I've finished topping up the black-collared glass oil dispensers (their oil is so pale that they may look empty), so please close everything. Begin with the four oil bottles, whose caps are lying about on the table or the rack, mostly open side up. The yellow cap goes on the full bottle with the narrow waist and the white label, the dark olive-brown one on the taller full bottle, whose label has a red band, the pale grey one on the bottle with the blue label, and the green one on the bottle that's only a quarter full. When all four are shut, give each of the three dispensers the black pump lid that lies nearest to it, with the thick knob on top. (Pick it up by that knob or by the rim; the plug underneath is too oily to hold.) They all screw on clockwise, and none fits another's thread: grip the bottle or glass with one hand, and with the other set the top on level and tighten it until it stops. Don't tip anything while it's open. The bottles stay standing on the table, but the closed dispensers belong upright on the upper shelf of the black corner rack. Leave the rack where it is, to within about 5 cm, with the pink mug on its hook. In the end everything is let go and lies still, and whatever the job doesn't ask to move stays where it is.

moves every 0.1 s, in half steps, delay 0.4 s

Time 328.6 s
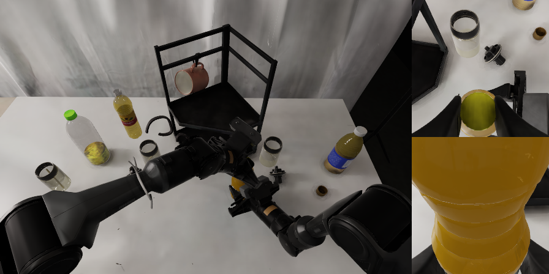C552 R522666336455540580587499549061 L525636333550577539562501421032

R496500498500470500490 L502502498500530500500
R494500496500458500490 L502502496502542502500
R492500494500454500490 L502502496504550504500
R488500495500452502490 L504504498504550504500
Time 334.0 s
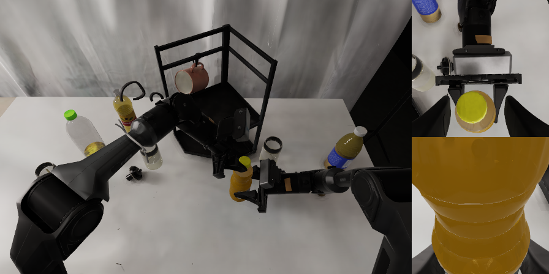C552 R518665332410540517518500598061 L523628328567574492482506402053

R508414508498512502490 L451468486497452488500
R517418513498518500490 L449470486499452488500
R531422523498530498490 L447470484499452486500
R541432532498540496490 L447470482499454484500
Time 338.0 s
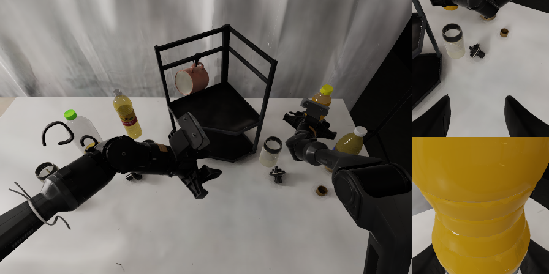C552 R593653389552537577583498445061 L504617321569566530540500408053

R479514523504488500490
R479514521502488500490
R479508521502488500490
R479510519500488502490
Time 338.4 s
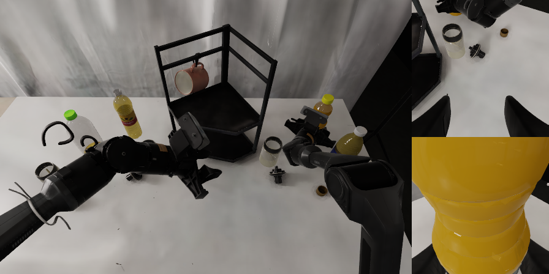C552 R596660387557537573580497439061 L504617321569566530540500408053

R481512517498488502490
R481514515496488502490
R479516515496488502490
R479518513496490504490
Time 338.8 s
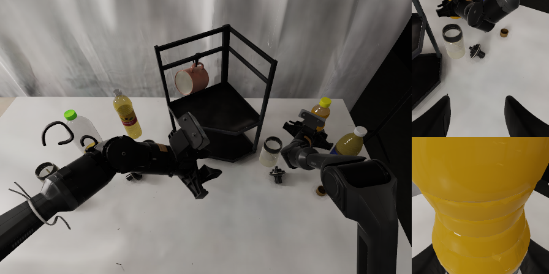C552 R595663387557536574580498440061 L504617321569566530540501408053

R479520513494490504490
R481516513496488504490
R481510515496488504490
R481508515498488504490
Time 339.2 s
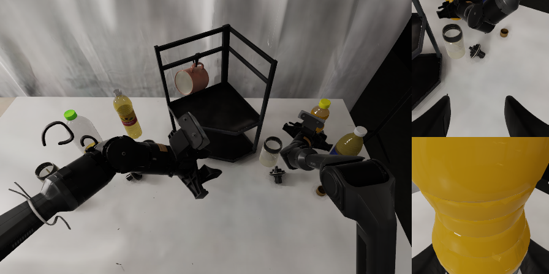C552 R595665387557537573580497440061 L504617321569566530540501408053

R481508515498488502490
R481508515498488502490
R481508515496488502490
R483508513496490502490
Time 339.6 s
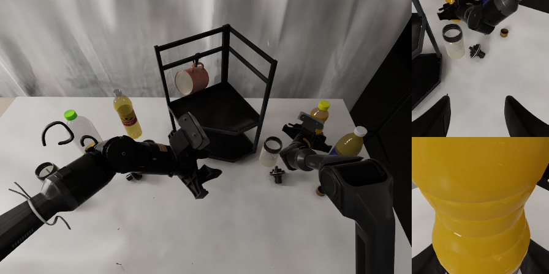C552 R595666386557538573579497439061 L504617321569566530540501408053

R486506511496492502490
R490508506498494502490
R494506504
R496506500
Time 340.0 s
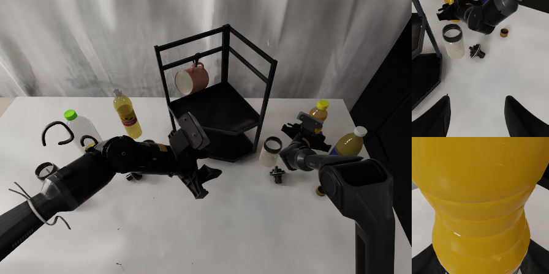C552 R594666387555538574581497441061 L504617321569566530540501408053

R500506498
R500506498
R500506498
R500506498
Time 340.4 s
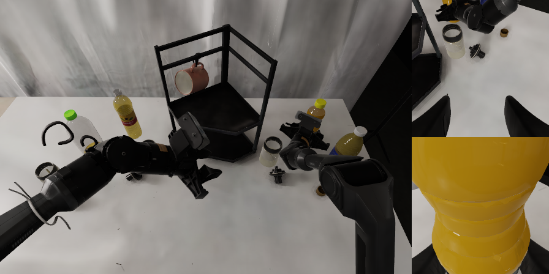C552 R593666389553538576583497444061 L504617321569566530540501408053

R500504498
R500504498
R500504498
hold
hold
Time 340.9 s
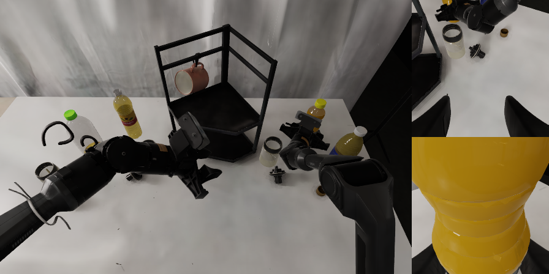C552 R592666389553538576583498444061 L504617321569566530540501408053

hold
hold
R500502500498500500531
R500504500498500500531
R500502500498500500525
R500502500500500502506
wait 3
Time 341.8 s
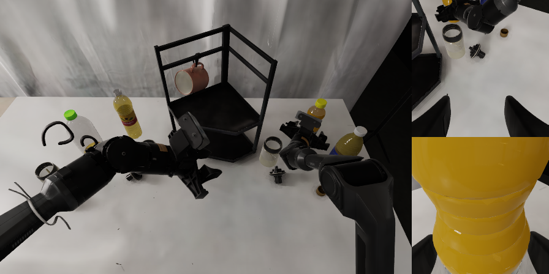C552 R592666389553538576583498444087 L504617321569566530540501408053

R494488490 L510506502
R487476481 L522510503498498500500
R479454467498502506500 L536518508
R472440457498502510500 L547530514496496504500
R466434451497500520500 L551536516496494504500
R464436450497498528500 L551538514496494504500
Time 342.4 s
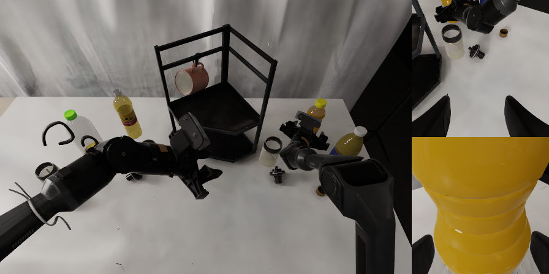C552 R592666388552539576583498444090 L505617320569566530539501408053

R458442446498494536500 L551536514498494502500
R456448446498492540500 L553536514498494502500
R450450446500490542500 L553536514498494502500
R446452448502488542500 L553536514
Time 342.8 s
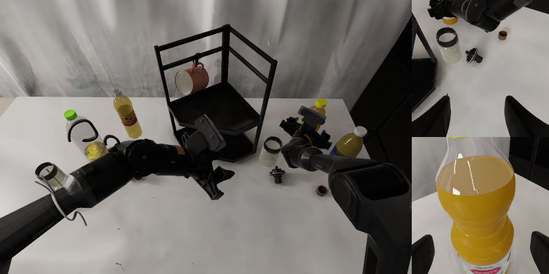C552 R588656382550542576582505443090 L512620321568567530540501408053

R444450450504486542500 L553536514
R440450453506486542500 L553536514500494502500
R440448455508484540500 L553536512
R440446455510482538500 L553536512
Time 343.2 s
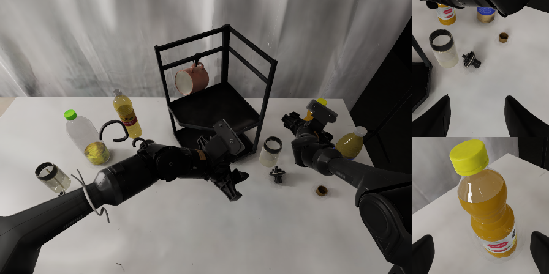C552 R581646375537551578581524446090 L520625323567568531541501409053

R440446457510480536500 L553536512502496498500
R442442459511480534500 L553536512
R442440461513478531500 L553536512502494498500
R444438460513476527500 L552534510502494498500
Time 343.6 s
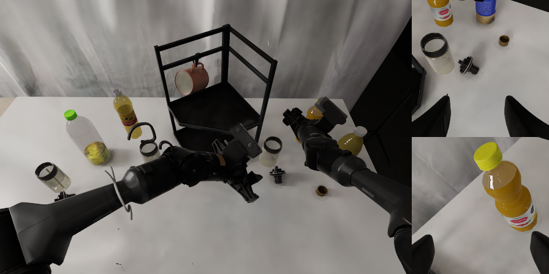C552 R572636368519553582576545453090 L529630324566568532542502409053

R446436464515470519500 L552534510502494498500
R449434468516466509500 L552536510502496496500
R461444478516466491500 L552536510
R471456485513466475500 L552536510502498496500
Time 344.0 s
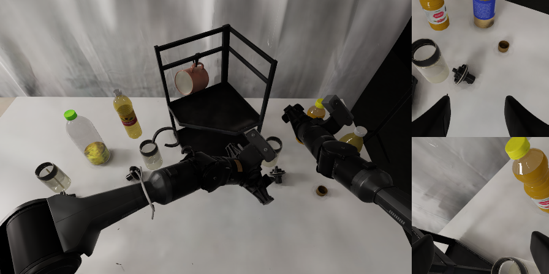C552 R563625362501548588571561465090 L538635325566567534544503410053

R485470487508468462500 L552536510502498496500
R493474484506470458500 L552536508504498494500
R496468462504474462500 L552536508502498494500
R495464442502476466500 L552536508502498494500
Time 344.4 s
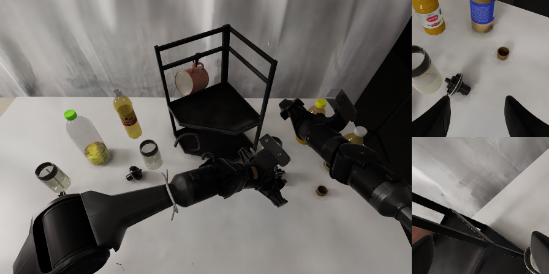C552 R555614358484540590572567483090 L546640326566566536545503411053

R495466424501480474500 L552536508502500494500
R494472418501484480500 L550536506502500492500
R492486412497486486500 L550536506502500492500
R490492412497486488500 L552536506502500492500
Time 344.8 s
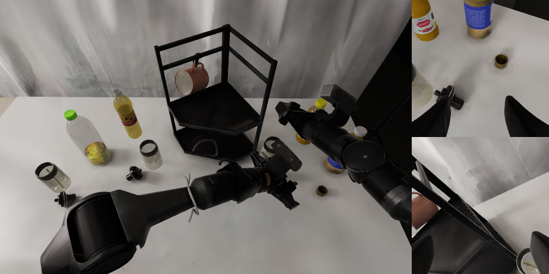C552 R553610355476540588587550501090 L555645327567564537546504411053

R488496410495486486500 L552536506502500492500
R486498411495486484500 L552538506502500490500
R488500410495486478500 L552538504504500490500
R490500410497484474500 L552538504504502490500
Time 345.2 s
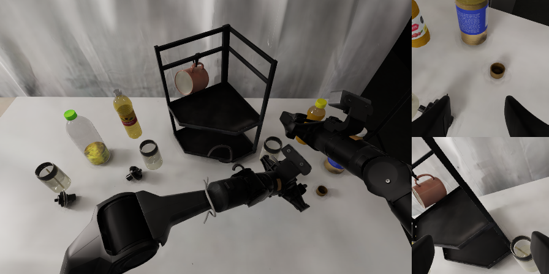C552 R552603342472542586591540510090 L563651328570561538545503411053

R494500410499484468500 L552538502504502490500
R498500412498484464500 L550536502502502490500
R503502442499492474500 L534526500500502492500
R510504450499494478500 L528526501500500492500
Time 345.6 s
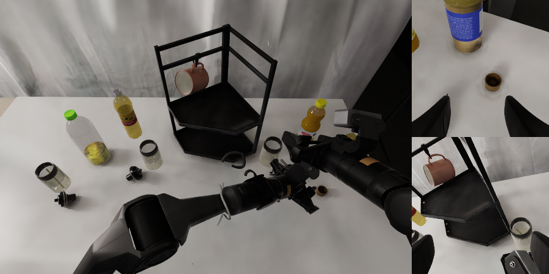C552 R550601327469546583593531518090 L572656329573557538545502411053

R510498452501494482500 L528524503502500494500
R508498448501492484500 L528526503502500494500
R508498464501494488500 L520522499
R511498471502496492500 L514522499
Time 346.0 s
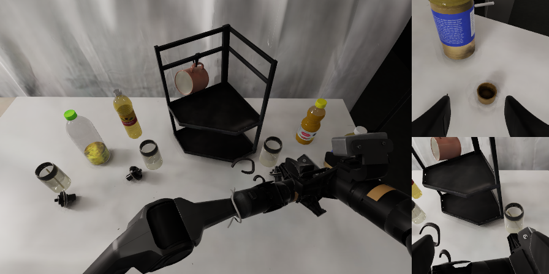C552 R549601314470552580596514526090 L579661329575554538544501410053

R509498476502494494500 L512520501
R507500476502494494500 L512518501
R505502478502494492500 L510518502
R505504480502494494500 L508520500
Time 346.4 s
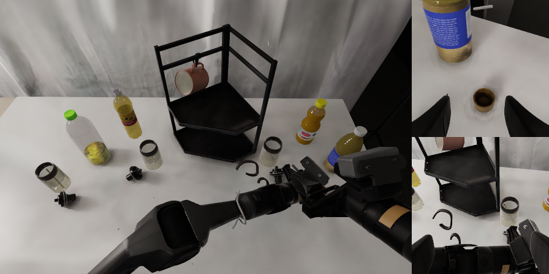C552 R550600306471553580595506530090 L582664330577552538544501410053

R507504484500496494500 L508520502500500498500
R507504484500496494500 L506520502
R505506482500494494500 L506520502
R503504488500496496500 L504514500
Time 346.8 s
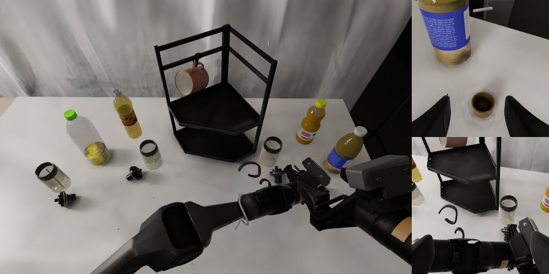C552 R551599302470553580594503534090 L584665331577551538544501410053

R502504494 L502510500
R500504498 L502508498
L502508500
L502508498
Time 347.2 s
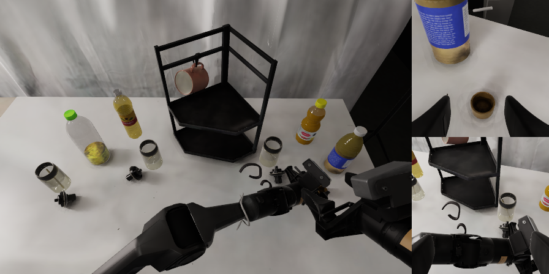C552 R552599300470553579594501535090 L585667331577550538544501410053

L502508498
L500506498
hold
hold
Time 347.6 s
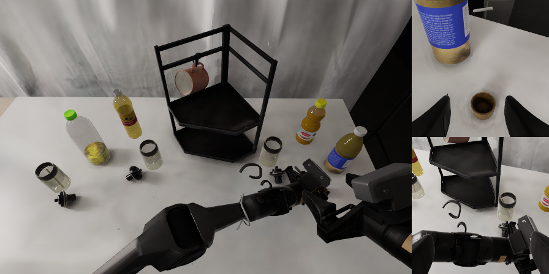C552 R552599299470553579593500536090 L586668331577550538544501410053

hold
hold
hold
L506514504
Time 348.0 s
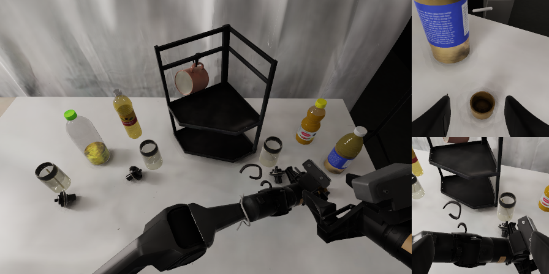C552 R552599299470553579593500536090 L586668331578550538544500410053

L514526505
L520534505
L520536505498500502500
L514526503
L510520506
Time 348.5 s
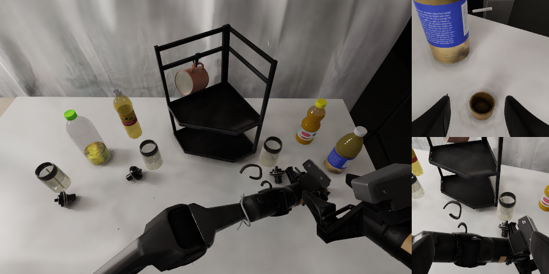C552 R552600299470553579593500536090 L586669331578550538544500410053

L510514508
L510514508
L508516506
L506516506
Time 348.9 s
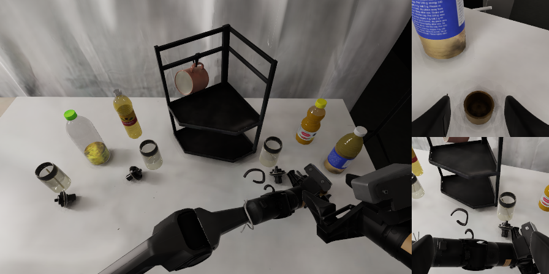C552 R552600299470553579593500536090 L589675331578549538544500410053

L506516508
L506514508
L502510506
L498504504
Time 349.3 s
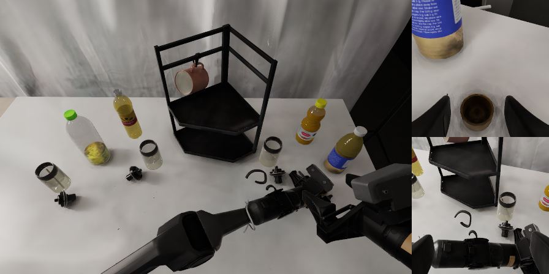C552 R552600299470553579593500536090 L592677332578550537543500410053

L498502504500500502495
L498500504500500502495
L498500504500500502492
L496500504500500502492
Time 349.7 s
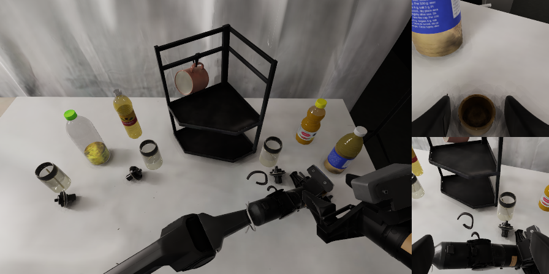C552 R552600299470553579593500536090 L593679333578550537543500410053

L496500504500500502492
L498500502500500500492
L498500502500500500492
L500500500500500500492
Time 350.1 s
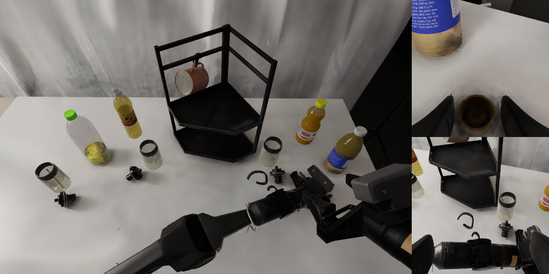C552 R552600299470553579593500536090 L593679333578551537543500410044

L500500500500500500492
L500498500500500500492
L500500500500500500492
L500500500500500500495
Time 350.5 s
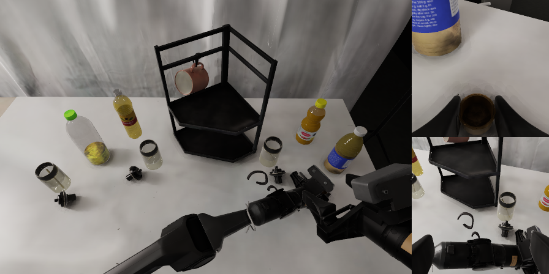C552 R552600299470553579593500536090 L593679332578551537543500410032

L500500500500500500506
hold
hold
hold
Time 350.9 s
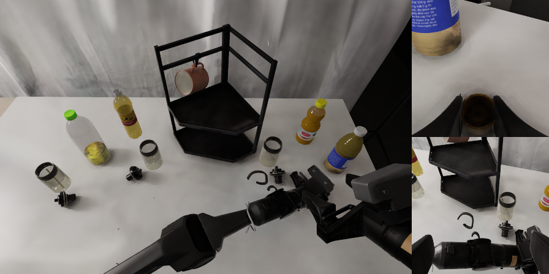C552 R552600299470553579593500536090 L593679332578551537543500410029

hold
R496504506506496494500 L496482498
R493506512511492487500 L494466498
R487510519519484477500 L482446497496498500500
R481508525527478471500 L472426497494496498500
R477508529529476467500 L456422502484490499500
R477508529530474465500 L446428510476484499500
